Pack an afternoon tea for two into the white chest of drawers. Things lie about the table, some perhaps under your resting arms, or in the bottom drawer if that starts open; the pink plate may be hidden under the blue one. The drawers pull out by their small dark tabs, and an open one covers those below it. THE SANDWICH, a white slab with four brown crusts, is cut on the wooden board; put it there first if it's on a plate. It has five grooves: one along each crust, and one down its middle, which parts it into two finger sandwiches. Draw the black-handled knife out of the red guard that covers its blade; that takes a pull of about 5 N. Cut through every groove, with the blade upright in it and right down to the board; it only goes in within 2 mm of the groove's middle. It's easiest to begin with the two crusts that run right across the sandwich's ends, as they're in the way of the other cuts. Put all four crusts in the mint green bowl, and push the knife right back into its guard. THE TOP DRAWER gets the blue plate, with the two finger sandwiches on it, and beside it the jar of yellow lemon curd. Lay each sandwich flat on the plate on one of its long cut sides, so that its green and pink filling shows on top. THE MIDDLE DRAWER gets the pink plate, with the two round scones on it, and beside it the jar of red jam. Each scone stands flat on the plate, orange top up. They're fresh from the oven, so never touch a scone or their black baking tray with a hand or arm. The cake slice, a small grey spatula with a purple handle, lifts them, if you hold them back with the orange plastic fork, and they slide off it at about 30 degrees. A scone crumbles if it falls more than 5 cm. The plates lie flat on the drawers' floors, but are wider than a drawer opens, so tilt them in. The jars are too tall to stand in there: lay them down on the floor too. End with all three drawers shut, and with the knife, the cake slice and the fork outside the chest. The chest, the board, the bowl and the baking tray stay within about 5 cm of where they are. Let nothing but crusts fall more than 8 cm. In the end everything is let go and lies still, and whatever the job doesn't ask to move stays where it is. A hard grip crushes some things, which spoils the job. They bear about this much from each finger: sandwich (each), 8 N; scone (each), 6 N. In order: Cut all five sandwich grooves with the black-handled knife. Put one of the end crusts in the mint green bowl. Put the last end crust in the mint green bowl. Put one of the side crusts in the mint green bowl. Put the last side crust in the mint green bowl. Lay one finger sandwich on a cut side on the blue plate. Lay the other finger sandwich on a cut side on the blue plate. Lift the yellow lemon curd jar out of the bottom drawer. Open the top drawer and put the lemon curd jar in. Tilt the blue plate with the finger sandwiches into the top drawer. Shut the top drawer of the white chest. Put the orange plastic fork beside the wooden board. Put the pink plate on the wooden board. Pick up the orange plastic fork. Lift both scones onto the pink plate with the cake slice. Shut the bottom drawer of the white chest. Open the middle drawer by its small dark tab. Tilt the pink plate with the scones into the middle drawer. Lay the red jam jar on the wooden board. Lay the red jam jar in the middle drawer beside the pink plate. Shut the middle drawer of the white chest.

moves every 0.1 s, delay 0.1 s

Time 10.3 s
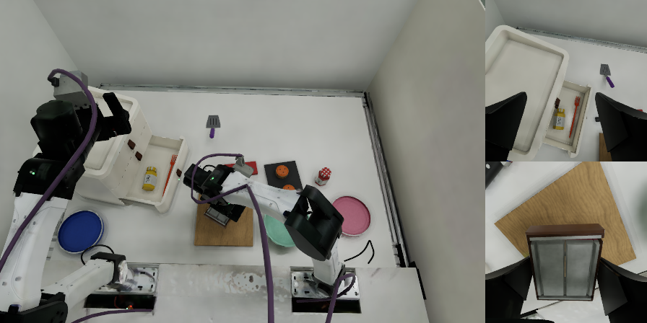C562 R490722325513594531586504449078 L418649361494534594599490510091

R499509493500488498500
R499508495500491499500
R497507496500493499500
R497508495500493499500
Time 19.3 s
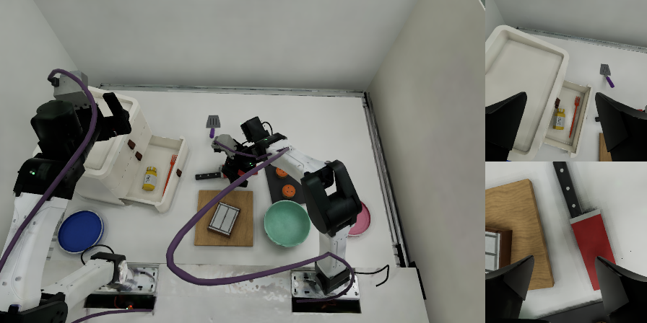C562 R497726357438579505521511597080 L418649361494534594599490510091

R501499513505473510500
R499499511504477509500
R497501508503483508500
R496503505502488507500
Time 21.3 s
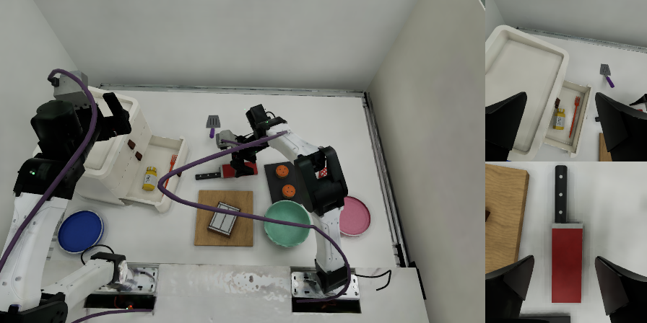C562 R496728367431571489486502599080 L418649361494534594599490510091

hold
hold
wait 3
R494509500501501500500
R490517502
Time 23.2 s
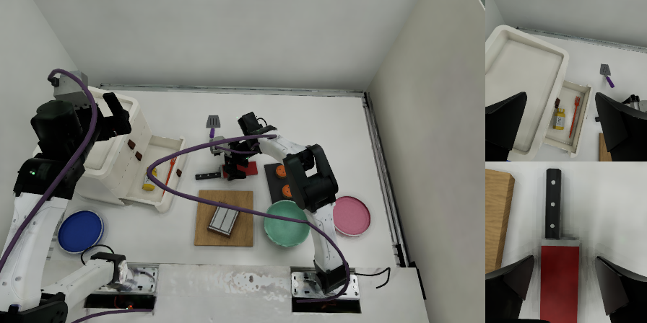C562 R489737368429570490485499599080 L418649361494534594599490510091

R501507495498501497500
R501507495498501497500
R501507495498501498500
R501506495499501498500
R502505496
R503504497
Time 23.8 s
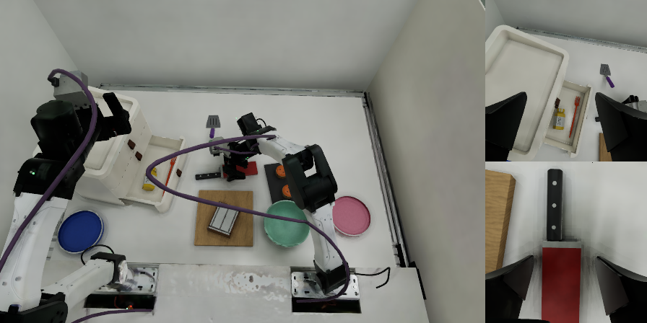C562 R489738367429570489485500599080 L418649361494534594599490510091

R503503498
R502500500
hold
hold
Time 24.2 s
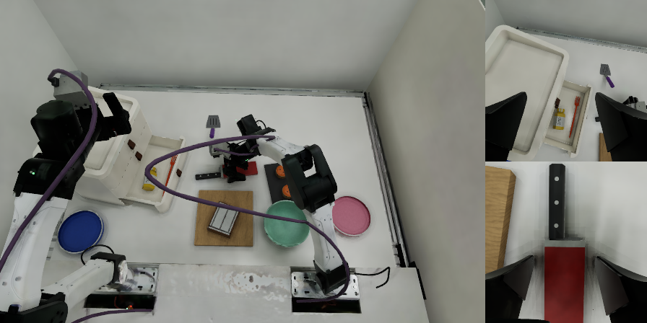C562 R489739367430571489486501599080 L418649361494534594599490510091

R500498500
R500498500
hold
R500498500
R500498500
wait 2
R500498500500500500460 L506497501504506504500
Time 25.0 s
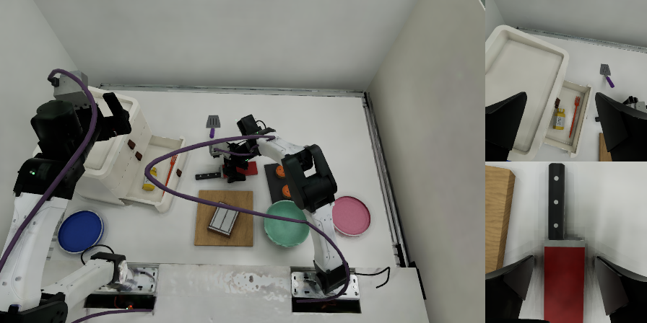C562 R489740367430571489486501599080 L418649361494534594599490510091

R500498500500500500460 L512493501508511507500
R501498500500500500466 L519497501511517511495
R501498500500500500486 L524499500513522514495
R500498500500500500486 L528502499514524516493
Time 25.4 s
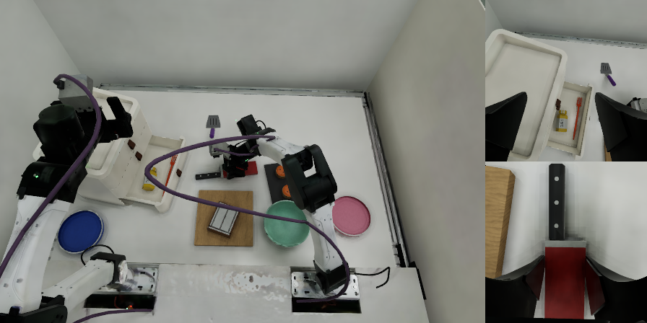C562 R489740367430571489486501599050 L420651361499531595600495503088

R501498500500500500486 L531504499513526516500
R500498500 L532505499513526516494
R501498500 L531505499513526516500
R501483497499500500490 L529504499513524515494
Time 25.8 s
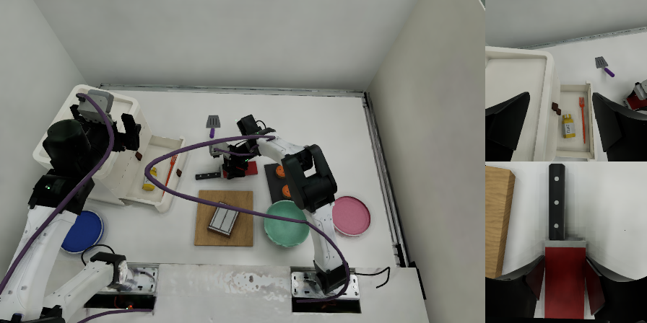C562 R489740367430571489486501599050 L426656360515525596598509482082

R502469494497501500490 L527502498512522514500
R503456492496501500490 L525500498511520512500
R502443494492503503490 L526502497512521513500
R500435498489506507490 L527506496512522514500
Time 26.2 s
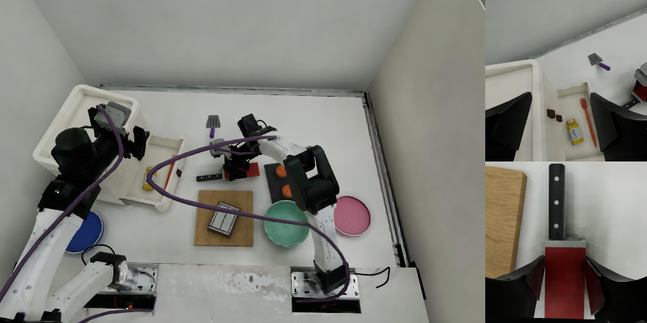C562 R491736364432572486486506599050 L432660360530522593591522466077

R498448500490506507490 L522504496510518511500
R500459496485507509490 L523508497509519511494
R503468494481509510490 L525512499508521512494
R503469494477510511490 L528519499508523514492
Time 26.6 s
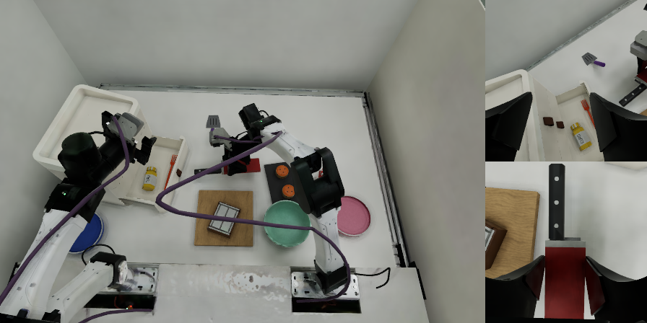C562 R491725363430570485490511599050 L436664359540520589583532455076

R503467496475511512490 L530523498508525515500
R502464496475511513490 L530522497509526515494
R501465495474511513490 L530519495510526515500
R502466493473511513490 L530517494511526515494
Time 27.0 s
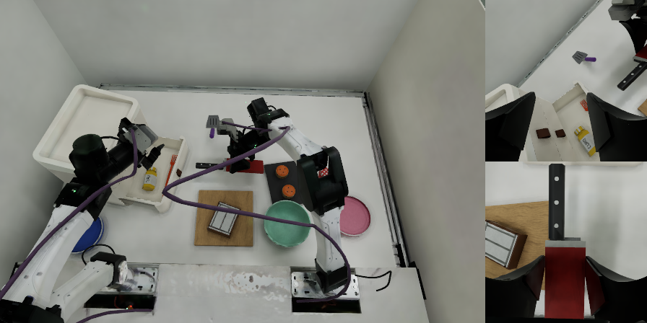C562 R494717362424562480501531595050 L443672360556523580566545440067

R502463493474511513490 L530518493511526515500
R503460495476511514490 L530519492510527514494
R504457496478510514490 L529520492510527514500
R504462498483508512490 L529518492510527514494
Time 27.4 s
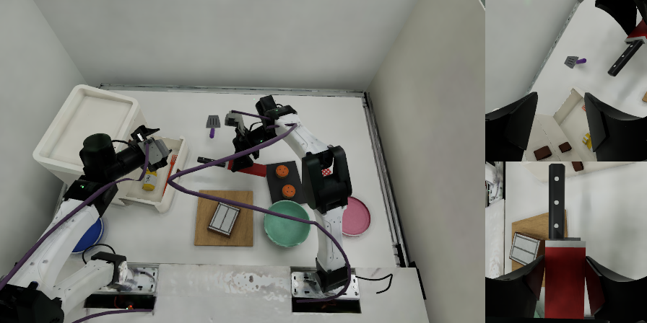C562 R496712360418552477508551586050 L450677359568526568546558432061

R504467499488506510490 L530516492511527514500
R501471500493504509490 L530517491510527514494
R498473501497502509490 L529517490509526514500
R497481501497501508490 L528516490509526514494
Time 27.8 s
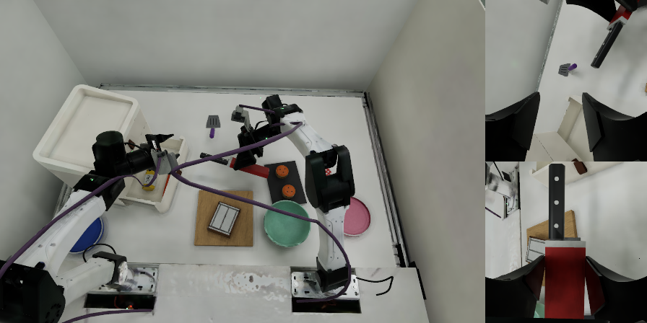C562 R498709359415547477512560579050 L456684358578532555522567429054

R497489501496501507490 L527514490509526514500
R498491502496501507490 L527514490509527513494
R498491502496501507490 L526516489508527513500
R498491502496501507490 L526514491508526512494
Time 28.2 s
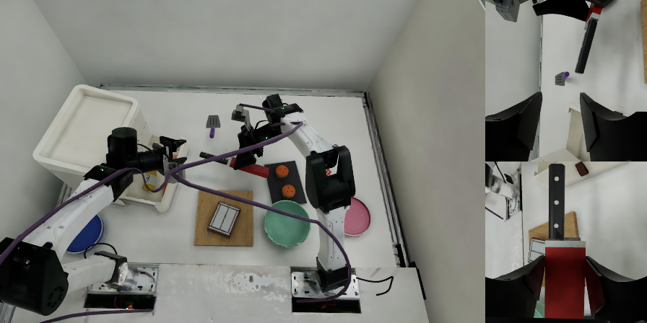C562 R498708359414546477512561578050 L463690358582540540497574433048

R498491502497501507490 L527511493508524511500
R498491502497501506490 L527508494506519507500
R498492502497500506490 L526506493503514504500
R498494502498500505490 L522505493501510502500
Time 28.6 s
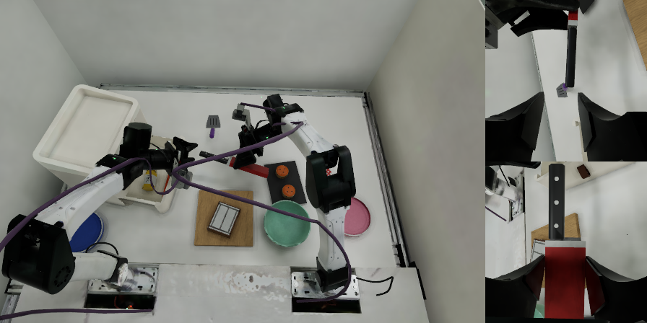C562 R498707359413544477511563577050 L469695358583547528477577440044

R498496502499500503490 L519503495500507501500
R498499502 L515501498500505500500
R499500502 L513500500500503500500
R499502502 L513499501
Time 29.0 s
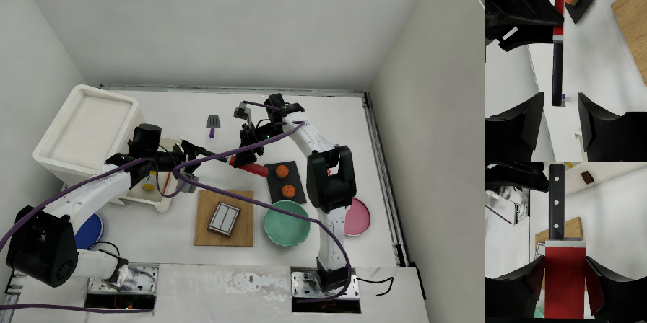C562 R497705359412540477509564576050 L474698357584549522472576441044

R500503501 L513498502501502500500
R500504500 L513498502
R500503499 L510497502
R500502499 L507496502
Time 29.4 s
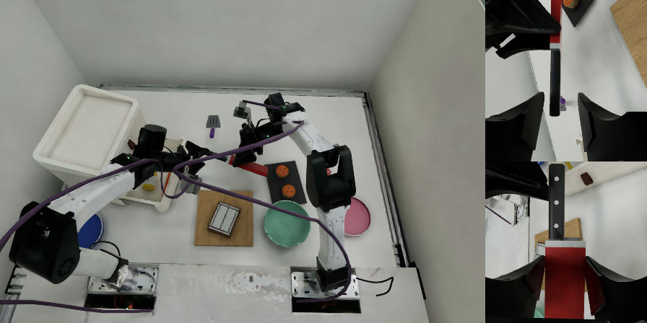C562 R497705360411540477509564576050 L476699357584550521470576443044

L505494502
L504494501
L504495501
L504495501
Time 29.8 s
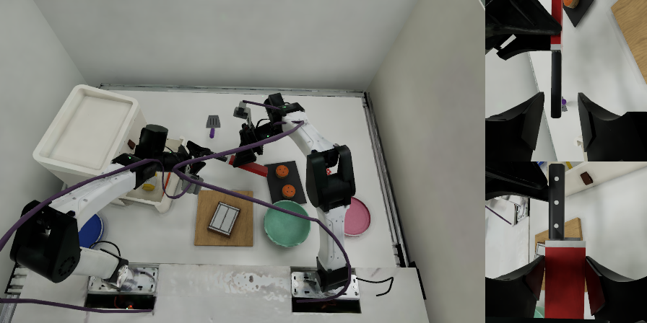C562 R497706360411540476509564576050 L477700357584550522470576443044

L504496500
L503498499
L502500498
hold
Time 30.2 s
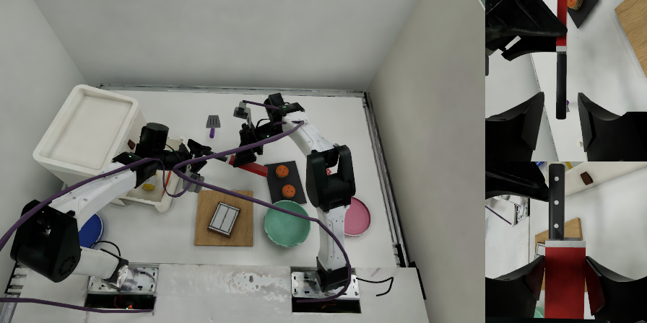C562 R497706360411540476509564576050 L478698358584549522470577443044

hold
hold
L500501498
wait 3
L509504503501501499500
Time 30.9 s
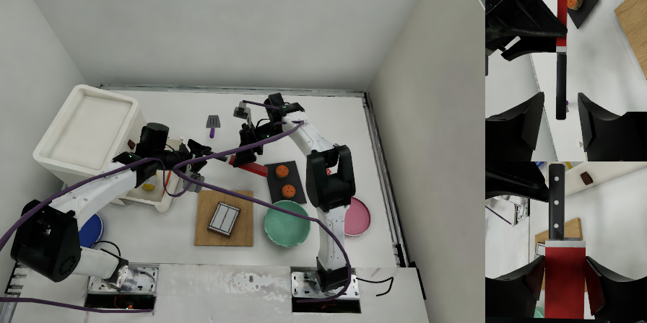C562 R497706360411540476509564576050 L478698357584549522470576443044

L516506506503500499500
L520507509504500498500
L518504512505498498500
L512502512505497499500
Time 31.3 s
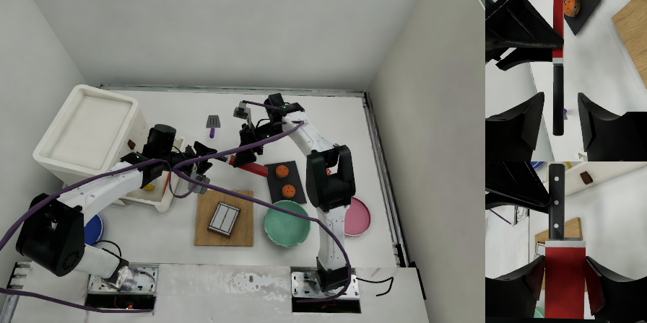C562 R497706360412540476509564576050 L483701357585549519469576443044

L508503509504497500500
L506503507503498500500
L505504506
L505505505502499501500
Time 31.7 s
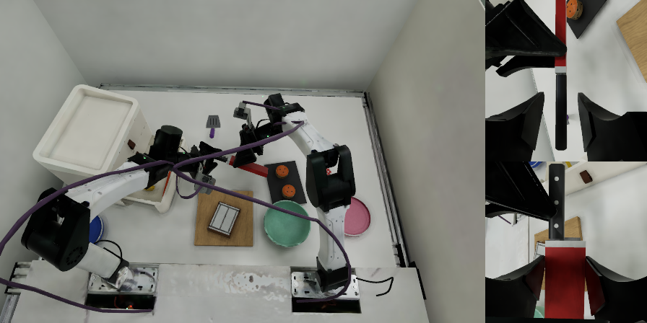C562 R497706359412541476509564576050 L486702358585548519470577444044

L506505504
L505504504
L503501505
L500498507503498500500
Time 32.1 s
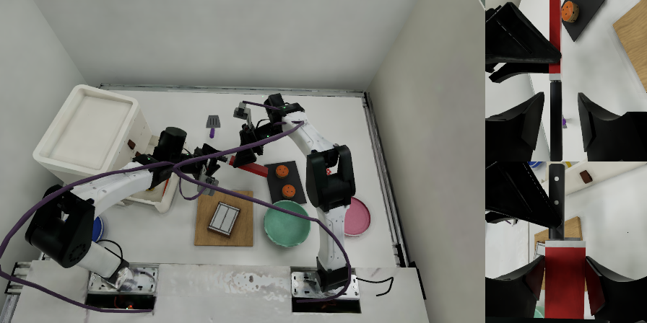C562 R497706359412541476510564576050 L488704357585549518468576443044

L499498507503498500500
L499498507
L499498507502498500500
L499497506
L499497505
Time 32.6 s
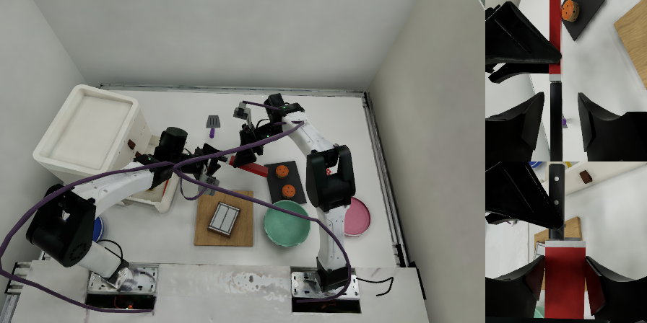C562 R497706360412541477509564576050 L488705358585549519468576443044

L499497503
L499498502
hold
hold
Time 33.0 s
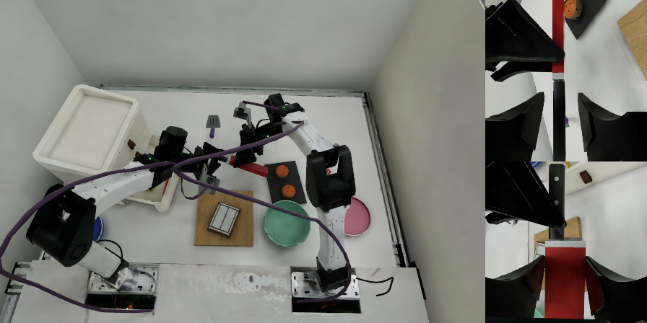C562 R497706360412541477509564576050 L488704359585549520469577444044

L499500500500500500460
L500500500500500500460
R505504499498500497490 L493499506502497501468
R510509497496501494490 L486499512503494503487
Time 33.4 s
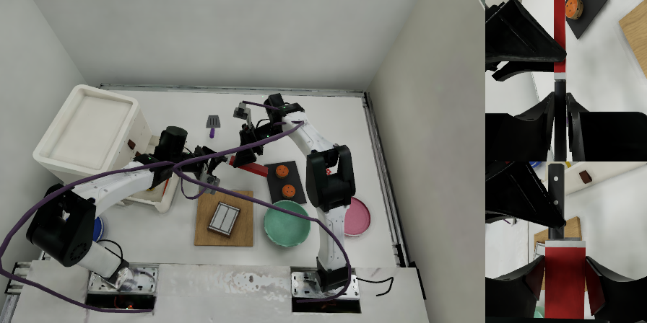C562 R497706360412541477510564576050 L488704359585549520469577444014

R515512495495501493490 L481495514505493503487
R519514494495501492490 L477492516506492504487
R524513492496501493490 L473490514506494503490
R528512489495500494490 L471487511506496502490
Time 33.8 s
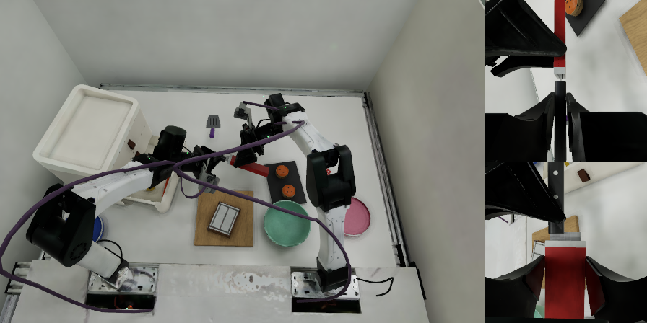C562 R498707360412542477510563577050 L487704360584549522470576443014

R531511487495500495490 L469486510506498502490
R532508486496499495490 L470484510506499501490
R531507485497499496490 L472483508506500500490
R529505486498499497490 L474482507506501499490
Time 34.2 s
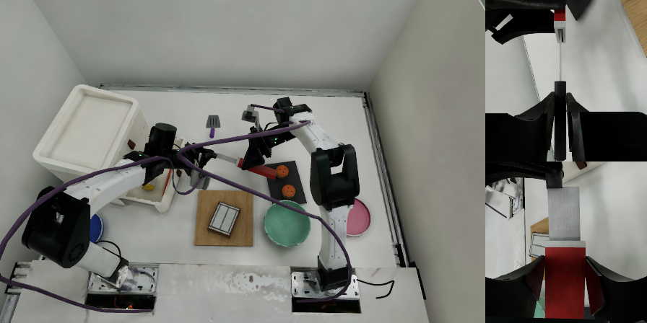C562 R505709359413543477512564576050 L479704363582551525470576442014

R522500488499499500490 L482480501505504498490
R515496492500499502490 L489479497504506496490
R511494492501498504490 L496481492503508495490
R507492492501497505490 L501484486501511494490
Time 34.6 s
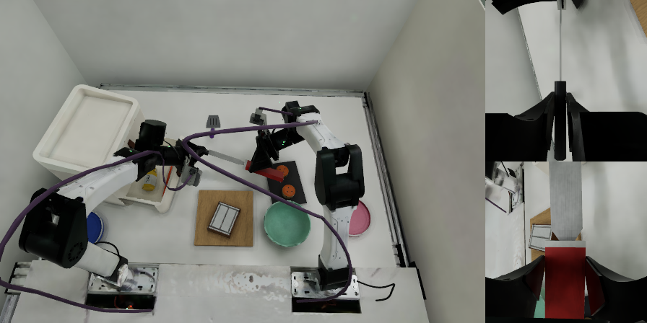C562 R511710357413543478512563576050 L473703365582551526470576442014

R512494491500499504490 L494486488500509496490
R518496492498500503490 L485488491499506497490
R516496494498501502490 L488495487492503499490
R511495495498501502490 L495503478486502499490
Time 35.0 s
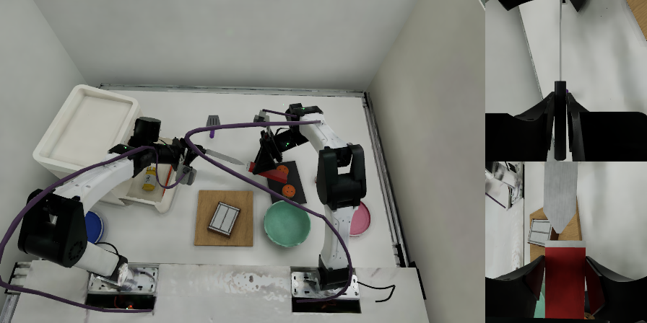C562 R514711356413543477510562578050 L470701365583550523470576443014

R505495494498500502490 L506510466478503500490
R501495493498499502490 L508516459473503500490
R501494494498500502490 L512514455469503500490
R501494495498500502490 L514513454466503500490
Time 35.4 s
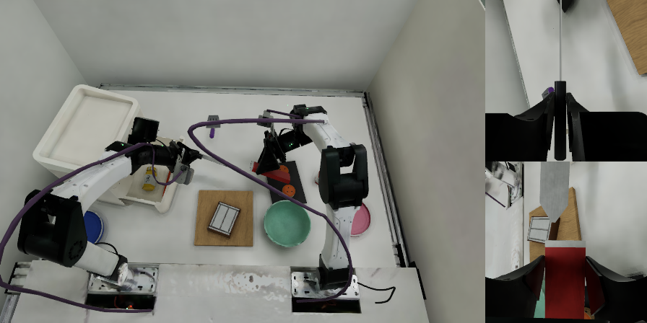C562 R516711356412543478510562578050 L469704360582555516469566432014

R501494495 L514513454465502500490
R500494497 L513513454464502500490
R500496499 L512513452463501500490
R500497500 L513511452464501500490
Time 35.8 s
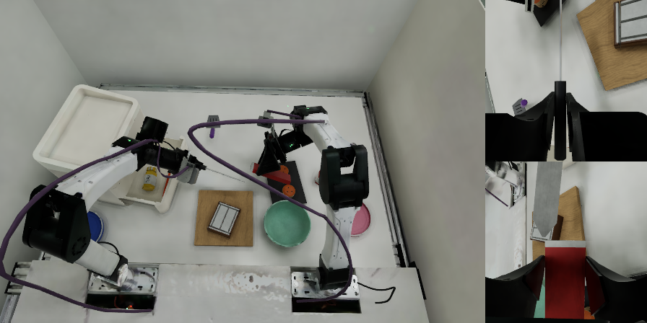C562 R516710355412542477510563577050 L472707351580560501468545417014

L513510453465501500490
L514508454466502499490
L515511459468502498490
L515512464472502498490
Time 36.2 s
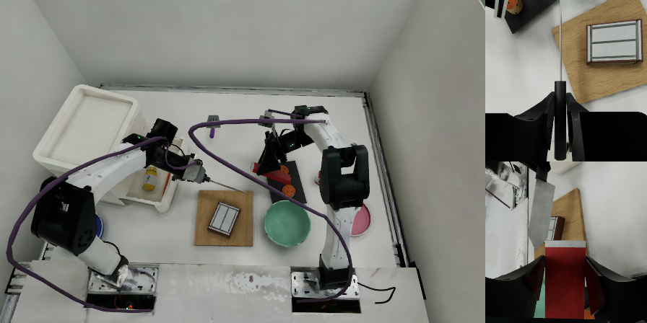C562 R516709355412541477509564577050 L475711343579560486467522408014

L512509470478502497490
L509507476484502497490
L505506481489502496490
L504507483491502497490
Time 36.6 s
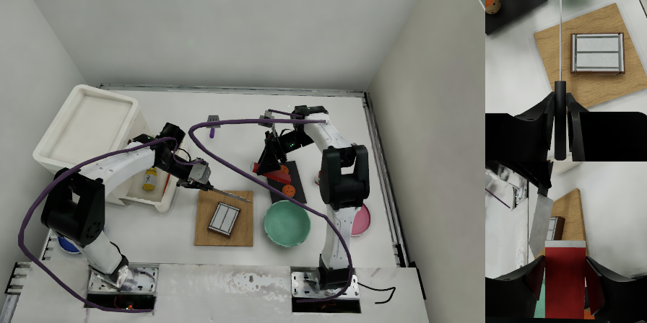C562 R516709355412541477509564577050 L477715339578559478467508406014

L504509483492502497490
L503510482492502497490
L503512481492502497490
L502513480491502497490
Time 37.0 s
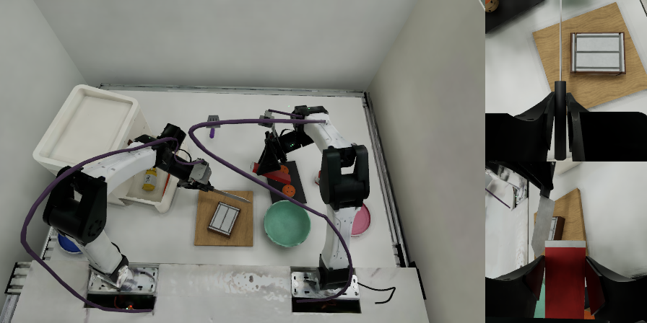C562 R516709355412541477509564577050 L478717339578558477467507406014

L502512480491502497490
L502509481492502497490
L503506481492502497490
L503504481492502497490
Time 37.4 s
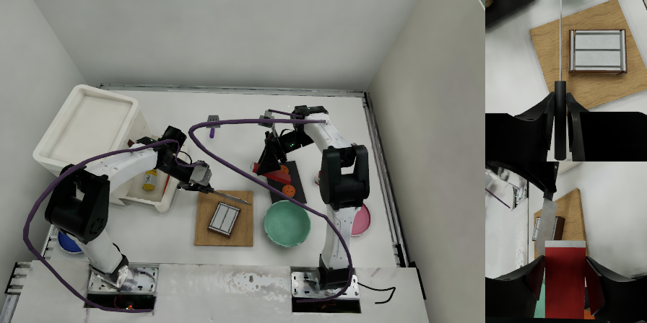C562 R516709355412541477509564577050 L478720338578558477467506406014

L502503481492502497490
L502504481492503497490
L502503481492503497490
L502503482493502498490
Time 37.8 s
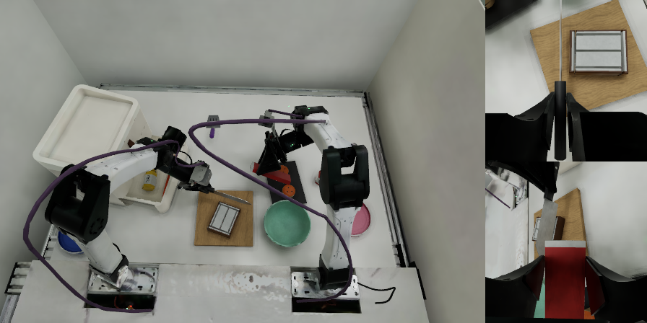C562 R516709355412541477509564577050 L478720338578558476467506406014

L501502485494502498490
L500500491496501499490
L500498497
L500498500
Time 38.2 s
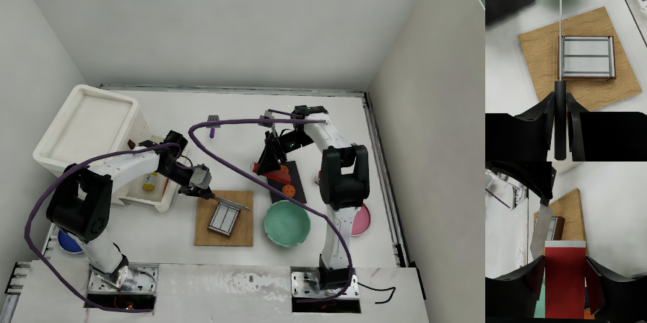C562 R516709355412541477509563577050 L478721334579555471466500406014

L499499502
L499499503
L500499503
L500499503
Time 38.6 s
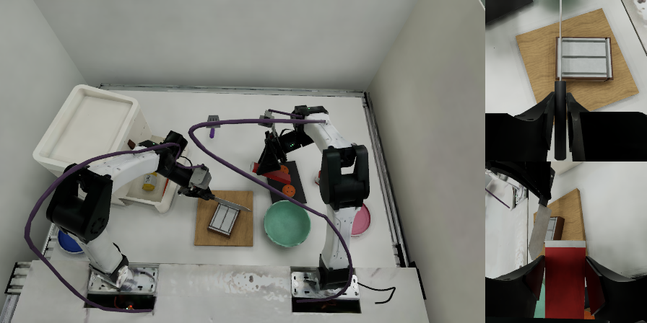C562 R516709355412541477509563577050 L478721333579554471466499406014

L500499504
L500499504
L500499503
L500499503
L500501503
L500503504
L501504504
L501506504502501500490
L501507504
L501507505
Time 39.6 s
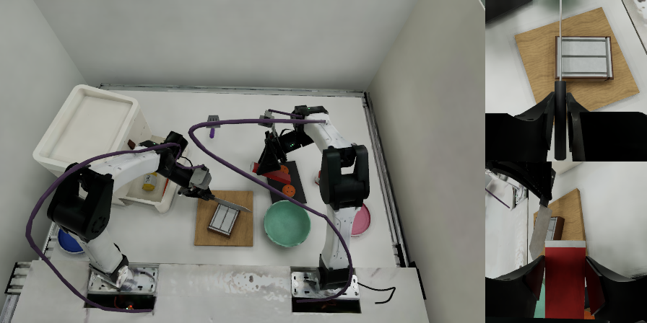C562 R516709355412541477509563577050 L478722333578554470465499406014

L501505505
L501504504
L501502504
L501502503
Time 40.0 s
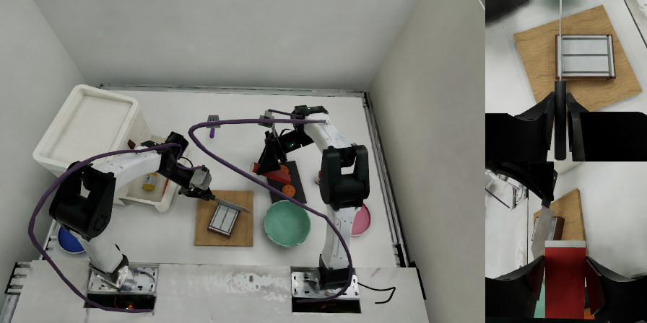C562 R516709355412541477509563577050 L478723333578554470464499407014

L500502503
L500502503
L500502503
L500502502
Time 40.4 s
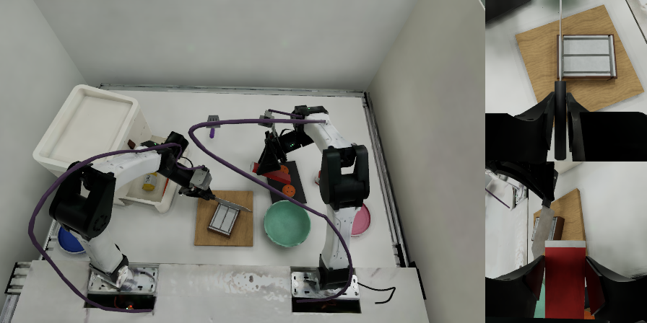C562 R516709355412541477509563577050 L479723334579554470464501407014

L500502501
hold
hold
hold
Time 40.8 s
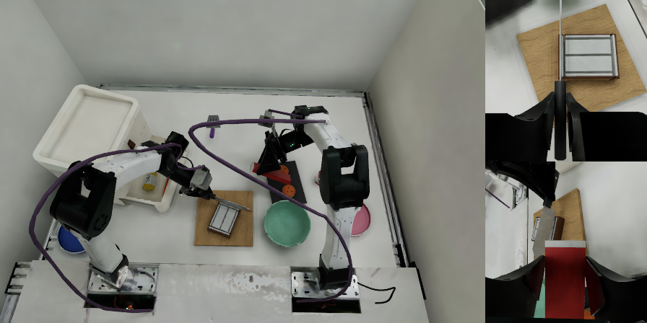C562 R516709355412541477509563577050 L479723334579554471464501407014

hold
L498502498
L498504497
L498504497
L498504496
L498504495
L497504495
L497504495
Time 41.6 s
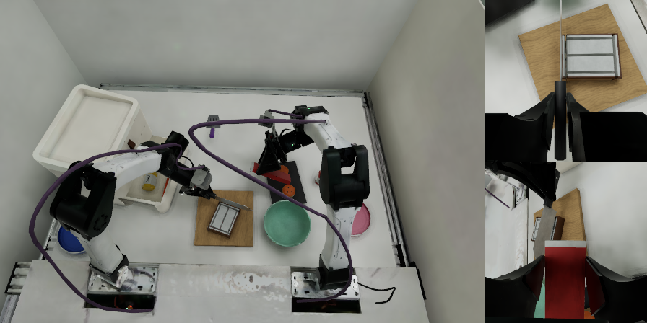C562 R516709355412541477509563577050 L479723335579554471464502407014

L497504495
L498503495
L498502497
hold
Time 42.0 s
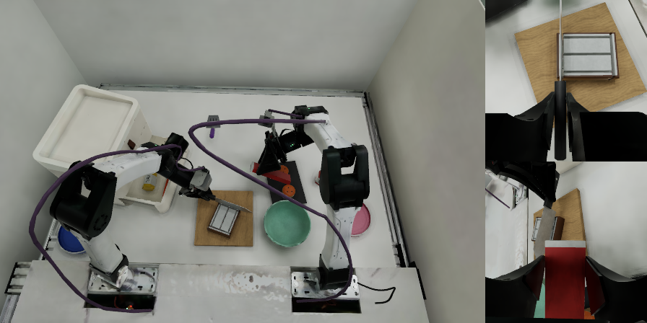C562 R516709355412541477509563577050 L479724334579554471464501407014

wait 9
L500498500
L501498500
L500503500
L500508500
L500510501
L501511501
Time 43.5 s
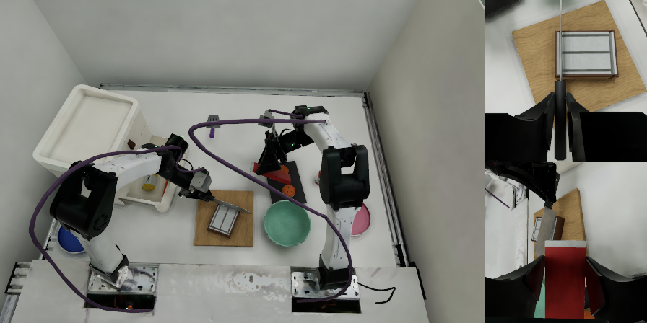C562 R516709355412541477509563577050 L478725333578555471464501407014

L501512502
L500514501
L500516500
L500515500
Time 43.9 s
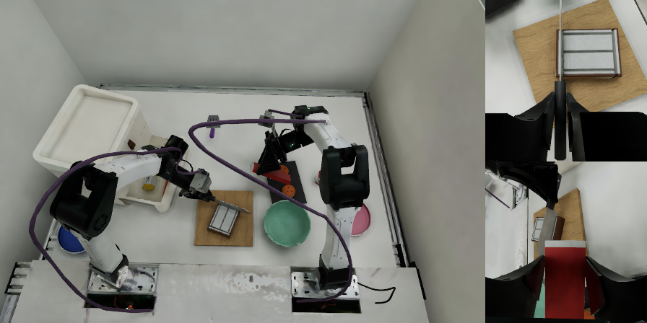C562 R516709355412541477509563577050 L478726334579555472464503407014

L500513500
L500510500
L500508500
L500506499
L500506500
L500506500
L500506500
L500506500
L500506500
L500506500
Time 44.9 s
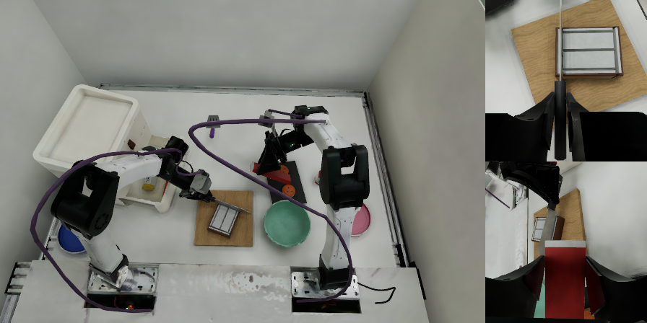C562 R516709355412541477509563577050 L478727333579555472464503407014

L500506500
L500504500
L501501501
L501498501
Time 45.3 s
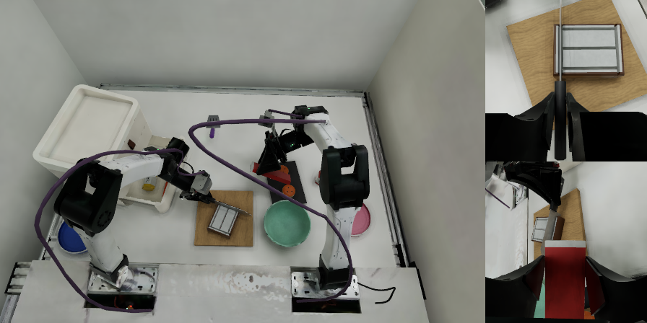C562 R516709355412541477509563577050 L478729333578555470464500407014

L501497502
L500497502
L500497502
L501497501
L501497501
L501498501
L500498502
L500498501
hold
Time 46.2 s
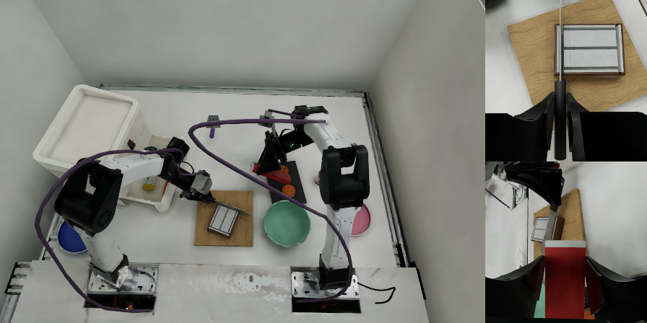C562 R516709355412541477509563577050 L478729333578555471464501407014

hold
L498502498496502496490
L496505497493503492490
L497507502492503492490
L497508505491501491490
